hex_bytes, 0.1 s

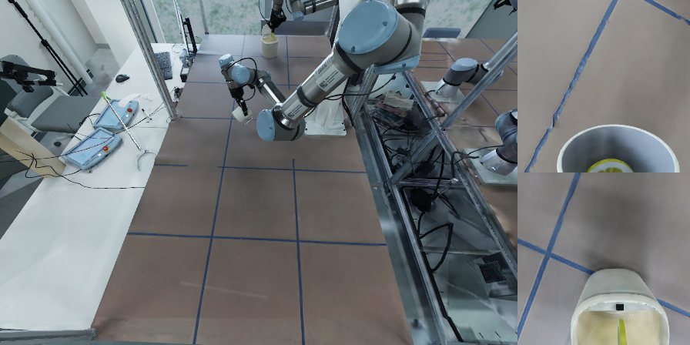R 109 810 1906, -10 97 24, -92 0 -39, 4. L -91 894 1054, 23 97 -11, 37 -19 -91, 81. Camera 1023, 0 82 57, 100 0 0

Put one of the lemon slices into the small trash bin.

7F880584C800800800FFF7F27EF8037D97DF8E689E
